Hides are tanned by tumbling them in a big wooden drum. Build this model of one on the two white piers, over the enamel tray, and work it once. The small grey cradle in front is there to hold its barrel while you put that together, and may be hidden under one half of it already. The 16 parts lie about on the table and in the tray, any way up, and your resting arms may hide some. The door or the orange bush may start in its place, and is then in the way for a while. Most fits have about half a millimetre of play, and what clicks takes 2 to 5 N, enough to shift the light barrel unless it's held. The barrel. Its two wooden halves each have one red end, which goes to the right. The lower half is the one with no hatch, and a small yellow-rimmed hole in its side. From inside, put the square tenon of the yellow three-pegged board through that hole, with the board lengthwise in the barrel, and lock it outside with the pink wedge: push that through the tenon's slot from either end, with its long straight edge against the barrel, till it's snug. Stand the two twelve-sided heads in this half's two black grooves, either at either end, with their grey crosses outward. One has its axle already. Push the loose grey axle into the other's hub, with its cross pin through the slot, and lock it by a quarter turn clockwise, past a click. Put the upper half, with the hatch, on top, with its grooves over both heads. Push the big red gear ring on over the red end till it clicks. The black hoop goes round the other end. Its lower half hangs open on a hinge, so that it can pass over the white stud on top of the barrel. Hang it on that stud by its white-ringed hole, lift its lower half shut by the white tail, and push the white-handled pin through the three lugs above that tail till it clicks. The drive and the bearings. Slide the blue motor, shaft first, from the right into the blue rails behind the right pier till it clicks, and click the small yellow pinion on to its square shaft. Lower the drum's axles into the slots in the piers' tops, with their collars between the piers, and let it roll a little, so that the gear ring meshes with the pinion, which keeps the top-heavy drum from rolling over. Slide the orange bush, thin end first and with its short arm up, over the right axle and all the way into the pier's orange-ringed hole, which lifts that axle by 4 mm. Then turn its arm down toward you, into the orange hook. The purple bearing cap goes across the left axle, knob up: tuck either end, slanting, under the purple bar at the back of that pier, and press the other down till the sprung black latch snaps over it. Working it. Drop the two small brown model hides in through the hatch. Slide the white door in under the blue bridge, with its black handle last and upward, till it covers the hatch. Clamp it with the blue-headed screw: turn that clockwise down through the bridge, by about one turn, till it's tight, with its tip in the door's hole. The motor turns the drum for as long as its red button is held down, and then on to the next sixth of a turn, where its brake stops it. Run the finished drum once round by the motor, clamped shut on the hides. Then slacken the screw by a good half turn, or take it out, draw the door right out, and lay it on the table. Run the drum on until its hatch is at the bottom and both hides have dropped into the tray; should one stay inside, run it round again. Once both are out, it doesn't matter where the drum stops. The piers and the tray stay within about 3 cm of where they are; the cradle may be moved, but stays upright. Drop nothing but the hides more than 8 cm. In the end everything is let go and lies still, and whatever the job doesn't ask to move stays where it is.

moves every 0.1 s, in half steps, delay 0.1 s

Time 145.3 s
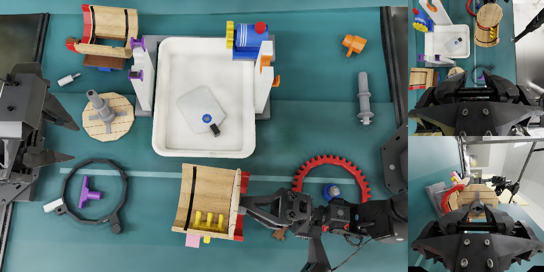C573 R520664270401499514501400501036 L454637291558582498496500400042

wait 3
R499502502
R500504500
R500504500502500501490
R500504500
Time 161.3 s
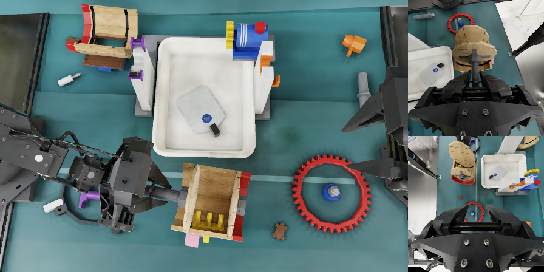C573 R561638288443582502503500600052 L488664274570570486480501402022

L491514511
L493512508
L494508506
L498504504
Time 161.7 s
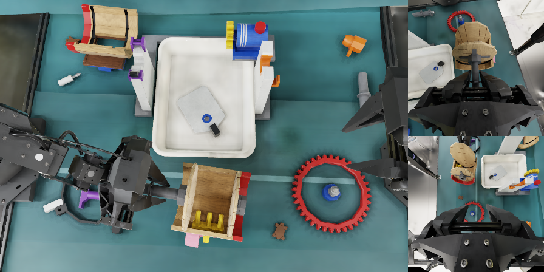C573 R561638288443582502503500600052 L487666275569571487481501402022

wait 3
L500502500
L500504500
L500504500
L500504500
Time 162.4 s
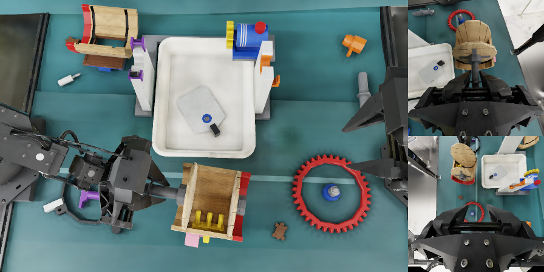C573 R561638288443582502503500600052 L487667276569571487481501402022

L500504500
L500504500
L500506500
L500506500
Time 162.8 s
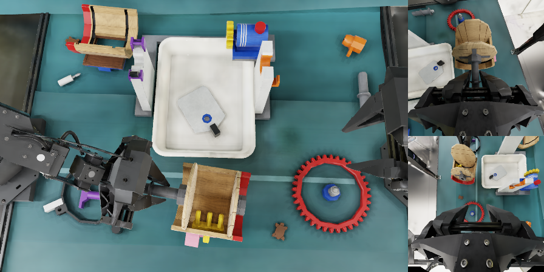C573 R561638288443582502503500600052 L487667276569571487480501402022

hold
hold
hold
hold
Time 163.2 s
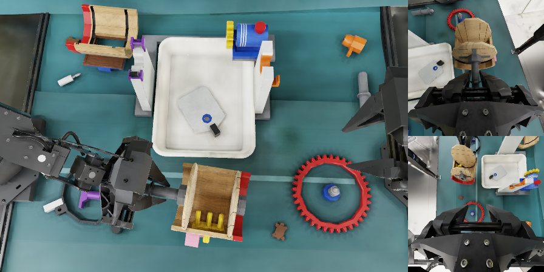C573 R561638288443582502503500600052 L487668276569571487480501402022

L500506500
L500512500
L499510502
L500512500
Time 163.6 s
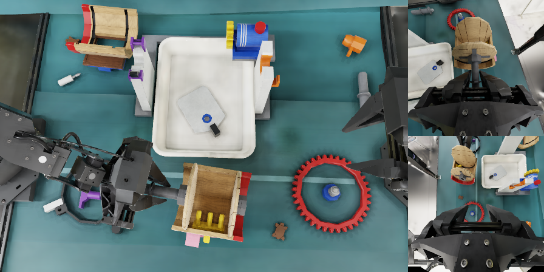C573 R561638288443582502503500600052 L487668276570570487481501402022

L499518502
L500500500500500500490
L500500500
hold
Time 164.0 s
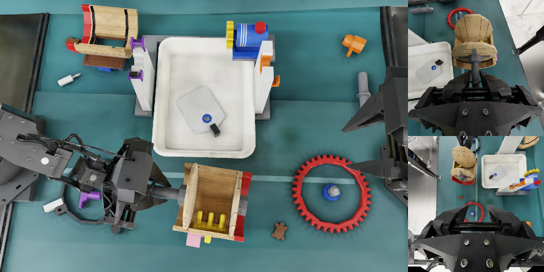C573 R561638288443582502503500600052 L488670276570570487481500402022

L501496498
L501496498
L501502498
L503508499502500501490
L501510498
